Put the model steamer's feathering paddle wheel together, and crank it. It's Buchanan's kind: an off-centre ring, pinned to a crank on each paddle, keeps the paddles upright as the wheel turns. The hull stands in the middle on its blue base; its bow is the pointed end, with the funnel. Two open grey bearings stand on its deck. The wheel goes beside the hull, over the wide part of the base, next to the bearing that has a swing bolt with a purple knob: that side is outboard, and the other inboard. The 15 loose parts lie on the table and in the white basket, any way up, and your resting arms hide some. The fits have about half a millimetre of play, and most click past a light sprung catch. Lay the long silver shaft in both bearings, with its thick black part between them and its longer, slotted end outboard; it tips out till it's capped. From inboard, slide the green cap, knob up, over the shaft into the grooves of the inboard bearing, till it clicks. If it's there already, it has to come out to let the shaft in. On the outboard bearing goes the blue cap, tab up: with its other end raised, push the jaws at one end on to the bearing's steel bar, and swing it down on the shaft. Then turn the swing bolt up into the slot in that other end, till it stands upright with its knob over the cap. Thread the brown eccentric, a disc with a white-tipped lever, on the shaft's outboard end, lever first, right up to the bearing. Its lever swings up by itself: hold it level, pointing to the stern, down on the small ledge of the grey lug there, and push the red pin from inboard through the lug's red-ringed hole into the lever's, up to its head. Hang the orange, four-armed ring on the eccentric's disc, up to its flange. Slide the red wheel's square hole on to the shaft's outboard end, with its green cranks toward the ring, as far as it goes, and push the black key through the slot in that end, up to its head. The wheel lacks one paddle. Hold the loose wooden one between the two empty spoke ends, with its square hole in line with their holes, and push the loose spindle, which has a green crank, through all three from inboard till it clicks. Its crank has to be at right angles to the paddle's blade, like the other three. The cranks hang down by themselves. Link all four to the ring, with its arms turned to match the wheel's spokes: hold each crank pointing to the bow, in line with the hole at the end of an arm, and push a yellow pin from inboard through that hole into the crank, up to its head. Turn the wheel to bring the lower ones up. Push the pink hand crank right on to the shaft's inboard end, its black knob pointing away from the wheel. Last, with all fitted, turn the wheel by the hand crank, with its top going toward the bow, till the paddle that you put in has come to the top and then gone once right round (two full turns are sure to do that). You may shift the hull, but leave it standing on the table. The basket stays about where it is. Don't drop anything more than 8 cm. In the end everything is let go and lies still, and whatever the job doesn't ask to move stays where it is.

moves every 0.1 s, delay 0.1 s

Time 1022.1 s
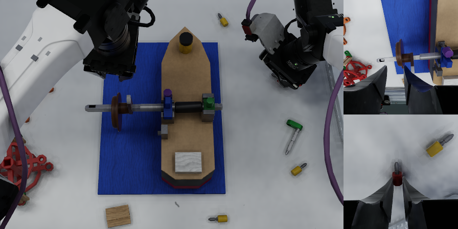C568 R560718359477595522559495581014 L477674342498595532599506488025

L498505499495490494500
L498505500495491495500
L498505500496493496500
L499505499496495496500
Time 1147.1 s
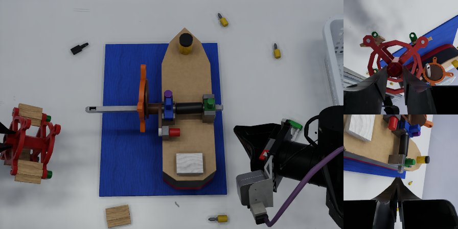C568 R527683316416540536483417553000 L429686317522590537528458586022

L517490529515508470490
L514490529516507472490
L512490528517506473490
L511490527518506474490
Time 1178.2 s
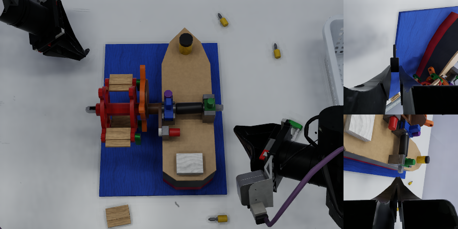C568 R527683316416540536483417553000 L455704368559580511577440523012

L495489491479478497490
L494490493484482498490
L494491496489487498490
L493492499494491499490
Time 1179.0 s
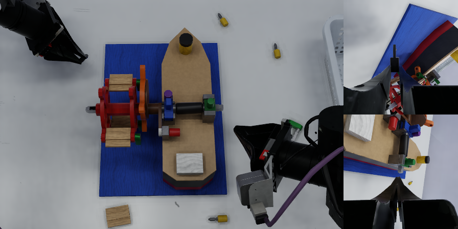C568 R527683316416540536483417553000 L455703366559581508570445546012

L493493500499497500490
L493493500499497500490
L493493500499497500490
L493493500499497500490
L493493500499497500490
L494493500499497500490
L496494500
L499494501
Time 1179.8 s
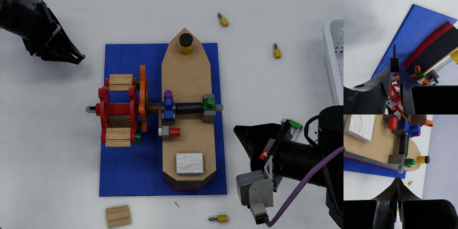C568 R527683316416540536483417553000 L453703366558581507569446549012

L501494501
L501494501
L501494501
L501495501
L501495501
L501495501
L501495501
L501495501
L501495501
L501495501
L501495501
L501496501
L500496500
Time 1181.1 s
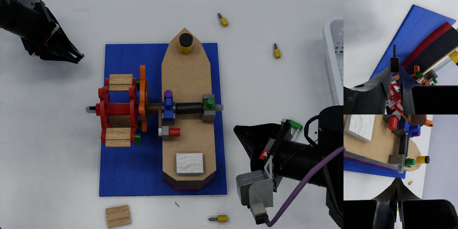C568 R527683316416540536483417553000 L453703366558581508568446549012

L500497500
L500497500
L501497500
L501497500
L500497500
L500497500
L500497499
L501498499
L501498499
L501498499
L501497496496495499490
L501495492490490498490
L501494489486486497490
L501495484483484497490
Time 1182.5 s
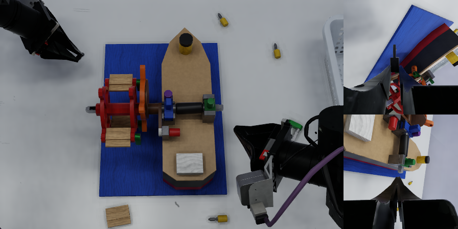C568 R527683316416540536483417553000 L453702366558581508566447554012

L501495481482484496490
L500496479481483496490
L500494477480482495490
L502492474480481494490
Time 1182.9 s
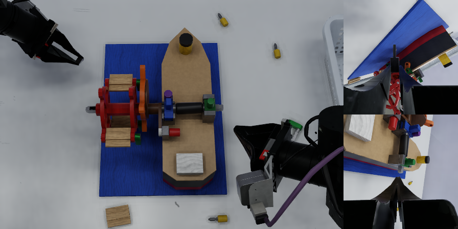C568 R527683316416540536483417553000 L454700363558581505556455569012

L504487470479480493490
L506483467479480492490
L510478465480480492490
L513476463479481491490
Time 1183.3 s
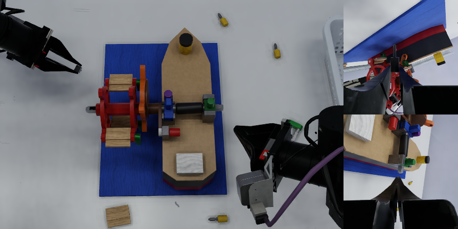C568 R527683316416540536483417553000 L454696355560580502542467585012

L514475464479481491490
L515475466480482491490
L515477469480483491490
L516479471480485491490
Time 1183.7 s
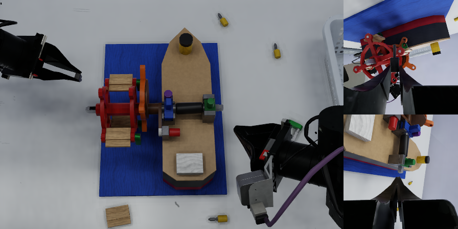C568 R527683316416540536483417553000 L456687345564577502522479595012

L516481475480486492490
L516484476480488492490
L515487478481489493490
L514489480482490494490
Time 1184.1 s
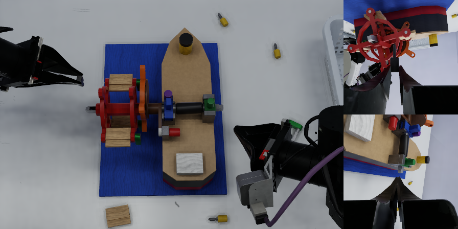C568 R527683316416540536483417553000 L459681341567575501511488599012

L513492482483491494490
L512495483484492495490
L510499485485493495490
L509501486486494495490
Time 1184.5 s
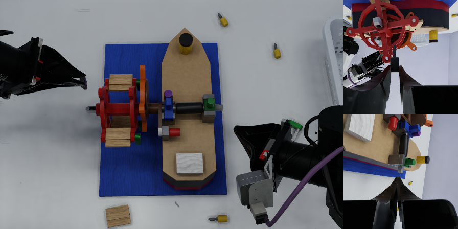C568 R527683316416540536483417553000 L461677338568573500502498600012

L508507488488495496490
L507511488489496496490
L507512489491498496490
L506513492493499496490
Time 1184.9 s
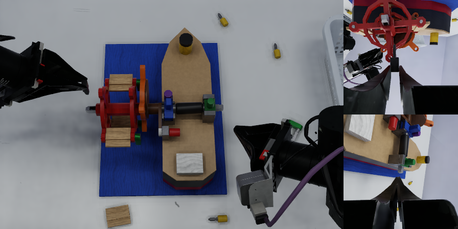C568 R527683316416540536483417553000 L462677335569572498497505600012

L505513494495499497490
L505513494496500497490
L505512494496500497490
L505511494496500497490
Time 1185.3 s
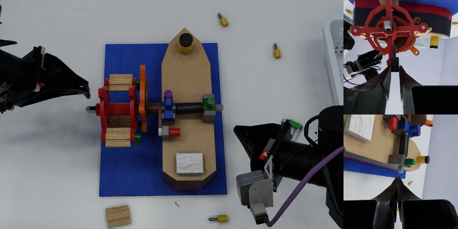C568 R527683316416540536483417553000 L462679335569572497496507600012

L505509494496500497490
L505508494496500497490
L505507494496500497490
L505507494496501497490
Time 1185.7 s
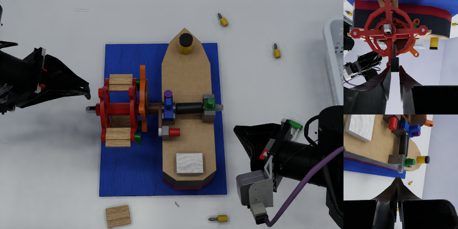C568 R527683316416540536483417553000 L462680335569572498496507600012

L505506494496501497490
L505506494496501497490
L505506494496501497490
L505506494496501497490
L505506494496501497490
L504506494496501497490
L503506495497500498490
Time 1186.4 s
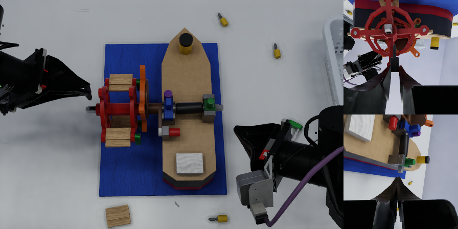C568 R527683316416540536483417553000 L463680334570571497497508600012

L502504498
L501504499
L501502500
L500502500
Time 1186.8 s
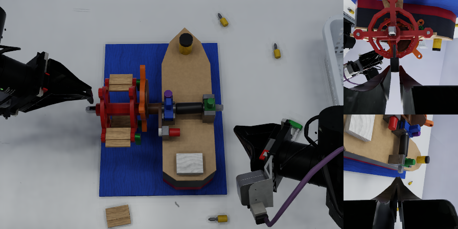C568 R527683316416540536483417553000 L463681333571571496497509600012

L500502500
L500502500
L500503500
L500502500
L500502500
L500502500
L500502500
L500502500
L499504499
L498505499
L498506499
L498506499
L498506500500499500490
